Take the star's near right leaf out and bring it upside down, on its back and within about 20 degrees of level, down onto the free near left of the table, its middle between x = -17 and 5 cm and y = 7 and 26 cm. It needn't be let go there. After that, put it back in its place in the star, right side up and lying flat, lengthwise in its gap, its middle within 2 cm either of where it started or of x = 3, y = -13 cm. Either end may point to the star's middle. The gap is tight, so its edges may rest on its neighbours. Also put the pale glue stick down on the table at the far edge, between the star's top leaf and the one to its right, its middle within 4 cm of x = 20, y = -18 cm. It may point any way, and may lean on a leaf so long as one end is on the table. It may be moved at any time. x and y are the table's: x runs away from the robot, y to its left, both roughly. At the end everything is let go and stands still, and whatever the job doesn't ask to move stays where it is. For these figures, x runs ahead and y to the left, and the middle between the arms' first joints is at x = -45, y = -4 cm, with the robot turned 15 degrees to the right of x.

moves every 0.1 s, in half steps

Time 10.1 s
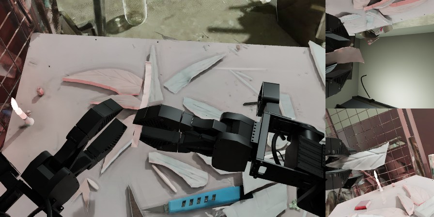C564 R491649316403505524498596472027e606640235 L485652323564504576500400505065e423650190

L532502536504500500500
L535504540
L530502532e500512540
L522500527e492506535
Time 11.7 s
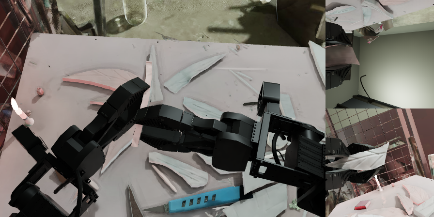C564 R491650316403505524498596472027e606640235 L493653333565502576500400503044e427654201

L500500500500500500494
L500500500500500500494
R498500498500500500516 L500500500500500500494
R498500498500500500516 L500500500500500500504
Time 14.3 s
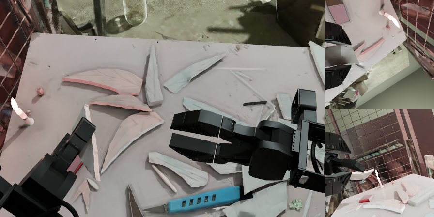C564 R505649312403505524498596472042e615635230 L464664318514559579567435536044e416646188

L464512474490490533500
L462512474490490533500e504502500
L466512472490492533500
L462508476490490533500
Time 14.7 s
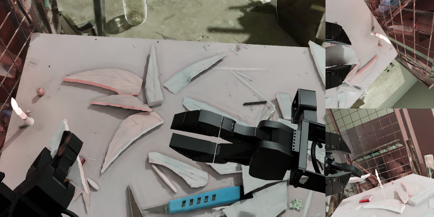C564 R505649312403505524498596472042e615635230 L455667312491566575577457547044e416646189

L464510476490490533500
L465508478490490533500
L464512476490490533500
L464510476490490533500
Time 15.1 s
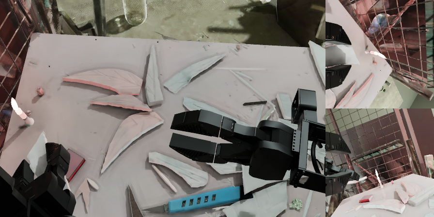C564 R505649312403505524498596472042e615635230 L446669307468567568581481556044e417647191

L462526474488490531500e533512488
L463536478490492531500e545514477
L469556480491494521500
L483562487495498510500
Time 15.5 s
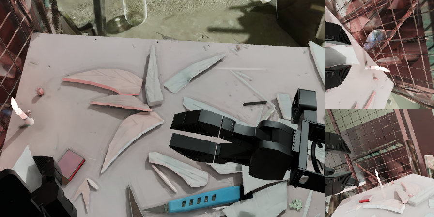C564 R505649312403505524498596472042e615635230 L439677304453563562579499561044e423649188

L489544491e526500474
L496536492e532502474
L492536495
L492536495
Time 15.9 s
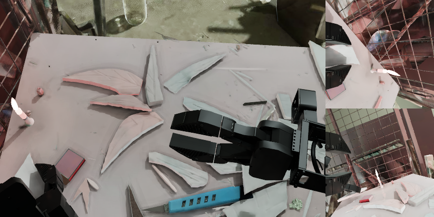C564 R505649312403505524498596472042e615635230 L437685303452563562579500561044e426649184

L494526496
L498522496
L500518498
L502518496
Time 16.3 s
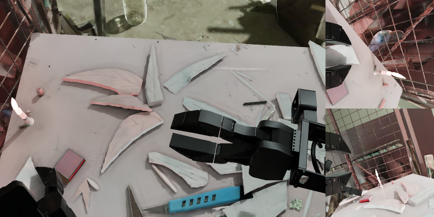C564 R505649312403505524498596472042e615635230 L437689303452563561579501561044e427648183

L502512498
L500512498
L500512498
L500514498
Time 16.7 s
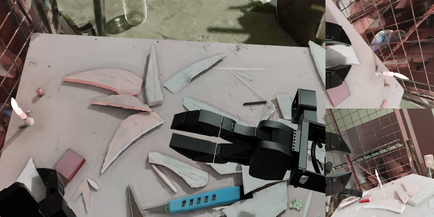C564 R505649312403505524498596472042e615635230 L437690303452563561579501561044e427648183

L502510498
L502504498
L502504496
L502504496
L502504496
L502504496
L502504496
L502504498
L502504498
L502504498
L502504498
L502504498
L502504498
L504482498
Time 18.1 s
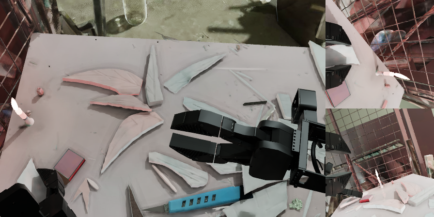C564 R505649312403505524498596472042e615635230 L437691302452563561579501561044e427648183

L508460500
L517424511505502492500
L521400523509502485500
L528402530515506477500
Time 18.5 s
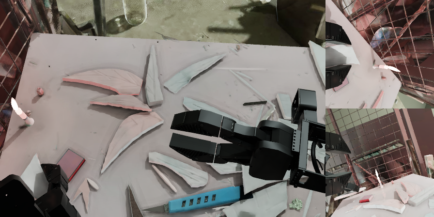C564 R505649312403505524498596472042e615635230 L441682302457567561580497560044e427649184

L536416536516508471500
L534438532514508469500e504504508
L532450534516508469500
L530462530516508469500
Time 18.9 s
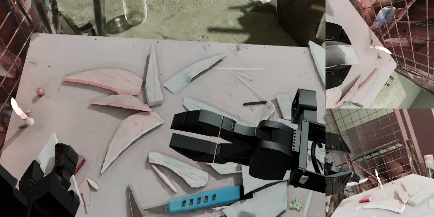C564 R505649312403505524498596472042e615635230 L452670309481568571581470551044e427650186

L532470528514508469500
L530474528512508469500e476492503
L530476528512508467500e470490506
L528478528514508469500
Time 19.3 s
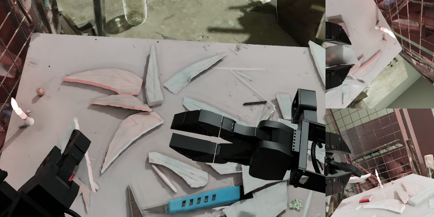C564 R505649312403505524498596472042e615635230 L461666314504564577574446541045e424649186

L528480526512508469500
L530480526512508469500
L528478530512508469500
L530478528512508469500e485500513
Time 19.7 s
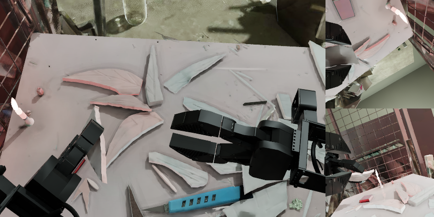C564 R505649312403505524498596472042e615635230 L469664318523556579563429532045e425649185

L528476530512506469500e485500515
L534480528512510469500
L534478530512510469500
L532480530512508469500
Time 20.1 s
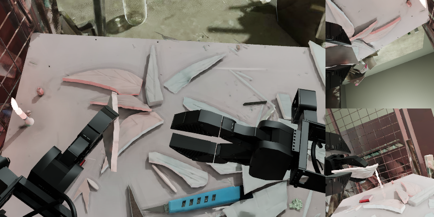C564 R505649312403505524498596472042e615635230 L477661323541543581545414523045e423649188

L532476530514508467500
L536480528512510467500
L534480528512510469500e496510532
L519484519507504484500e490504525
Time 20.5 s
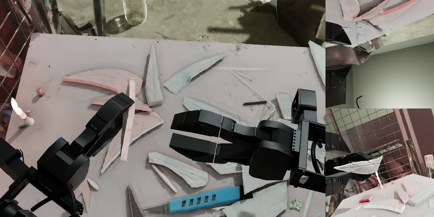C564 R505649312403505524498596472042e615635230 L485657327555524580523404512045e424651193

L515488517505504488500
L521480519509506481500
L517484519509506483500
L511488513505502488500
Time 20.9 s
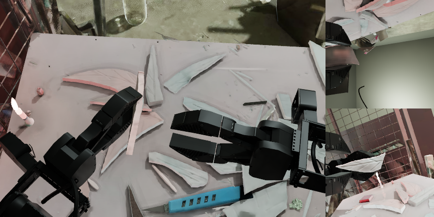C564 R505649312403505524498596472042e615635230 L490656330561514578512401508045e424653197

L509488513505502490500
L511486511505502490500
L509486513505502492500
L509484511505504492500e491502519
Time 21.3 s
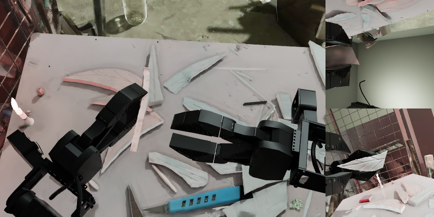C564 R505649312403505524498596472042e615635230 L492655331563508577506400506045e426654199

L509486511505502490500e489500521
L507488512505502492500
L504490508
L496490506
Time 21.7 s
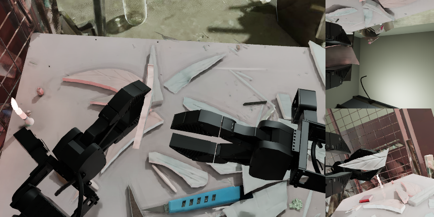C564 R505649312403505524498596472042e615635230 L494654332565503576500400504045e424654201

L496490504
L496490504
L496490504
L496490504
L496490504
L496492504
L498496502
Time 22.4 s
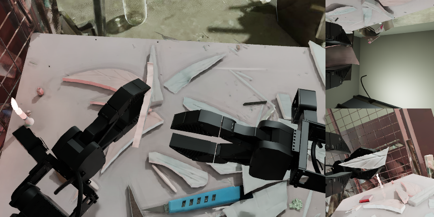C564 R505649312403505524498596472042e615635230 L494653333565502576500400503045e424654202

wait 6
R484500503
R466502508
R452502509502502500500
R449500511
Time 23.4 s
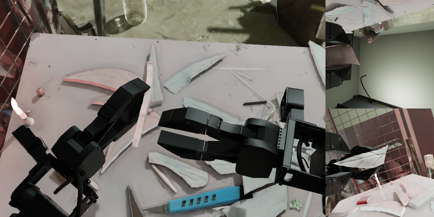C564 R501650314403505525498596473042e612637231 L493653333565502576500400503045e424654202

R456498507
R464498506
R472500508
R472498506
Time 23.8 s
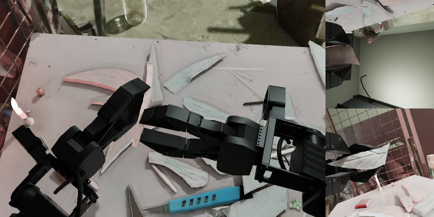C564 R493650315403505525498596473042e607640234 L493653333565502576500400503045e424654202

R482498505500500500494
R492498502500500500494
R498500502502500498488
R498500500502500498488
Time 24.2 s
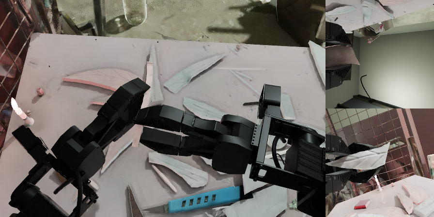C564 R491650315403505525498596473033e606640234 L493653333565502576500400503045e424654202

R498498500500500500488
R498500500500500500488
R498500500500500500488
R498500500500500500488
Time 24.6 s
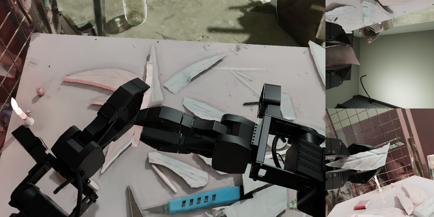C564 R491650315403505525498596473026e606640234 L493653333565502576500400503045e424654202

R498500500500500500488
R498500500500500500494
R498500500500500500494
R498500500500500500494 L500500500500500500517
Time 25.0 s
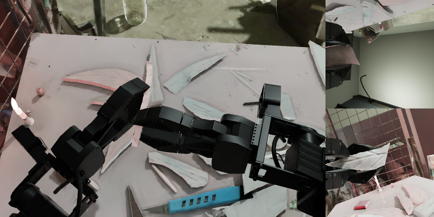C564 R491650315403505525498596473026e606640234 L493653333565502576500400503046e424654202

R500500498500500500504 L500500500500500500517
L500500500500500500514
L500500500500500500506
hold
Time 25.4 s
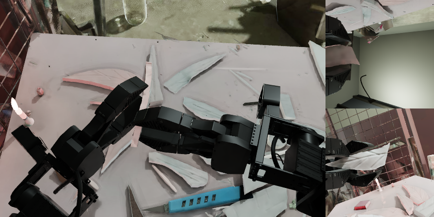C564 R491650315403505525498596473026e606640234 L493653333565502576500400503061e424653201

hold
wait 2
L485500481
L467498460
R506508504503494490500 L455504447
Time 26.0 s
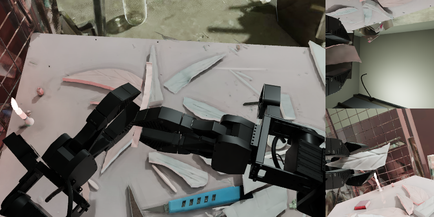C564 R491650315403506524500596473026e606640235 L489652328565501576499400502061e421651197

R512514507509490479500 L452504443
R511506511509492483500 L465506460
R512508507509490479500 L474506472
R516518505510486471500 L476502471
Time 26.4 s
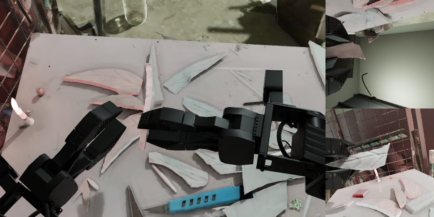C564 R494653316404520518517596479026e608636240 L483652320565502576500400502061e417646189

R521514513514484469500 L483504481
R519514515514484469500 L494506492
R519514515514484469500e493474541
R519514513514484469500e489474541
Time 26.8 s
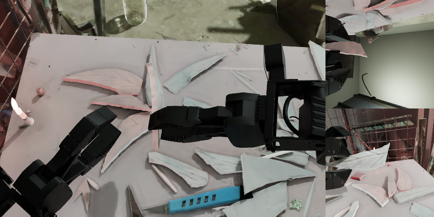C564 R499658318409541510540591492026e607629249 L481652319565502576500400503061e416645187

R517512513512484471500
R517512513514484469500
R517514513514484469500
R515512511514484469500
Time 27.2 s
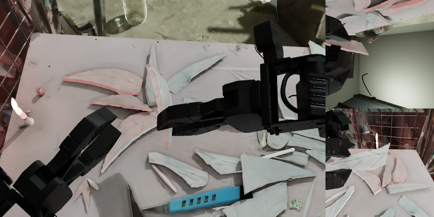C564 R503662320420560505560580505026e605623256 L481652319565502576500400503061e416645187

R517514511512484469500
R515512509512484469500
R517514513514484469500
R517514511514482469500
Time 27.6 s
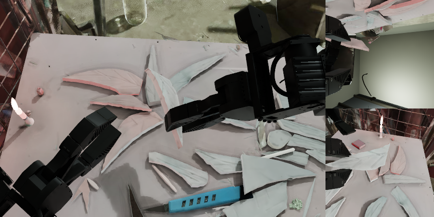C564 R507666322436577503575563519026e601617263 L481652319565502576500400503061e416645187

R517514511512482469500
R517514511512484469500
R517514511514484469500
R517514509512482469500
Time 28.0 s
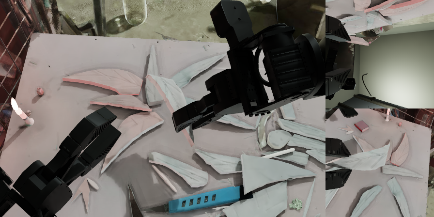C564 R512670324454589504584542533026e596611269 L481652319565502576500400503061e416645187

R517514509512482467500
R517516513514484467500
R517516511512484469500
R519516509512484469500
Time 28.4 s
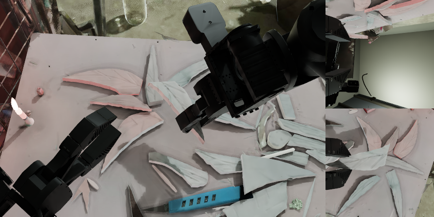C564 R516673326475597508587518546026e589607274 L481652319565502576500400503061e416645187

R515524511512484471500
R510532507509486477500
R508530505505490482500
R504516504503496490500
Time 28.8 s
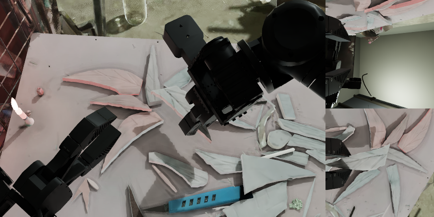C564 R519679328489599512585503553026e584605276 L481652319565502576500400503061e416645187

R498512502
R500514502e500490504
R500518498500498498500e500488504
R506514504
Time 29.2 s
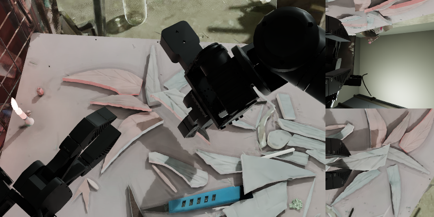C564 R519682328491599513584501554026e583604276 L481653319565502576500400503061e416645187

R502512504
R498512502
R498514500500498498500
R498510498
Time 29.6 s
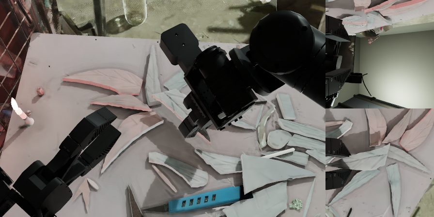C564 R519684329492599513584500554026e583605276 L481653319565502576500400503061e416645187

R498504498
hold
hold
R500514498
R500524498
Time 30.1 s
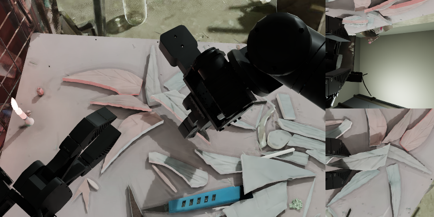C564 R519686329492599513584500555026e582605276 L481653319565502576500400503061e416645187

R500526496
R498514496
R498512498
R498512500
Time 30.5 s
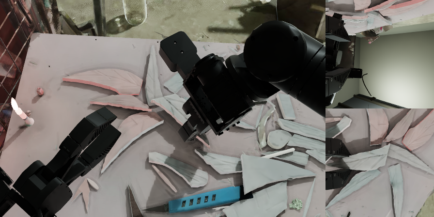C564 R519689329492599513584500555026e582607276 L481653319565502576500400503061e416645187

R498514498
R498514498
R498516498e502494502
R500512498e502492502
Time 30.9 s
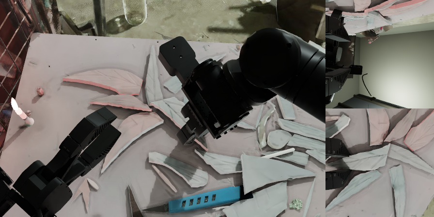C564 R518692328491599513584500555026e581607276 L481653319565502576500400503061e416645187

R504504502502500498515
R504502500500500500515
R502502500500500500511
R502500500500500500505
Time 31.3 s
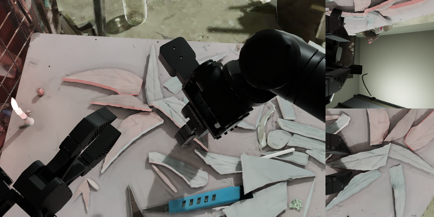C564 R519692328491599513584500555039e582606276 L481653319565502576500400503061e416645187

hold
hold
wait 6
R502478498
R504454494
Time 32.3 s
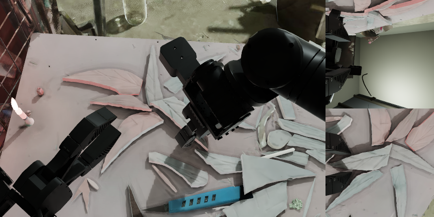C564 R519690327492599513584500555040e583606276 L481653319565502576500400503061e416645187

R514438495502492502500
R526436494504484504500
R538458496504474508500
R542482497505466512500
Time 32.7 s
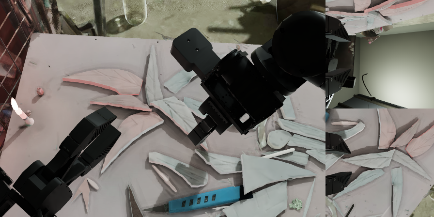C564 R524681326485598513574502567040e592601275 L481653319565502576500400503061e416645187

R548494497505464510495
R548498493505464510495e571472478
R548498491505466510493e574460473
R554498495506464508500
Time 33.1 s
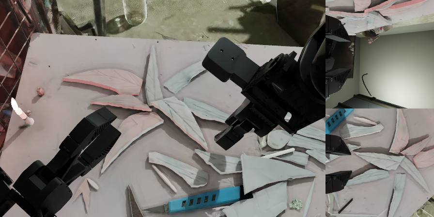C564 R533681324474596510554506584035e606597269 L481653319565502576500400503061e416645187

R552498495506464508495
R552500491504464508500
R552502491505464510500
R554502493505466510500
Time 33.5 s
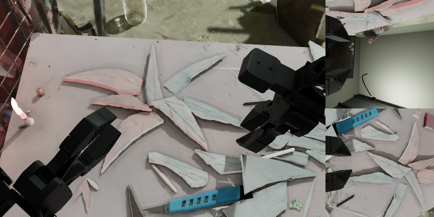C564 R543681323464593505529506596031e618592262 L481653319565502576500400503061e416645187

R556502493504466508495
R552502493504466508495
R552504493505466510495
R554504495505466510500
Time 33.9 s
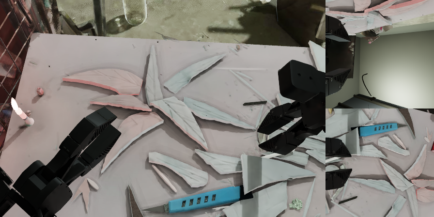C564 R552680321457590497501504600026e625590255 L481653319565502576500400503061e416645187

R538504500502482504500
R530506498502486504500
R526502494502478506500
R536506496500482504500
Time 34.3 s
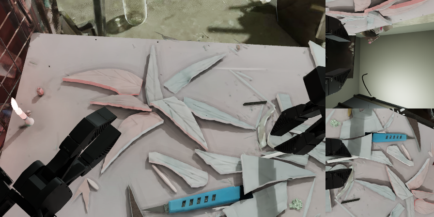C564 R557681320454589493488502599026e627591252 L481653319565502576500400503061e416645187

R522504501500488502500
R518502501502490502495
R514502499502490504495e502512494
R516504497500490504500
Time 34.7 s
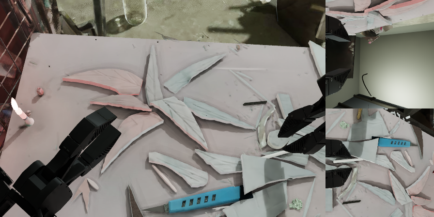C564 R561681319453587489478501598022e628592252 L481653319565502576500400503061e416645187

R516502499500490502500
R516502501502490502500
R512500501502492502500
R508502500
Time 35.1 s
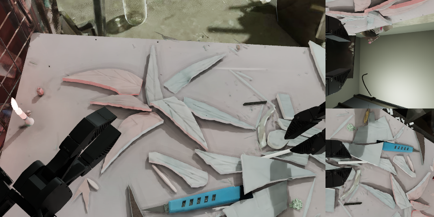C564 R564681319452587487473500596021e627594251 L481653319565502576500400503061e416645187

hold
hold
hold
R496518498500498500494
R490534495500498500494
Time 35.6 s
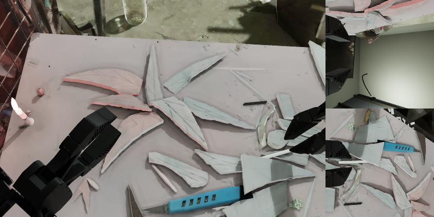C564 R564683319452587487472499596019e627594252 L481653319565502576500400503061e416645187

R490536493500498500493
R490528493500498500495
R492522497
R490520495
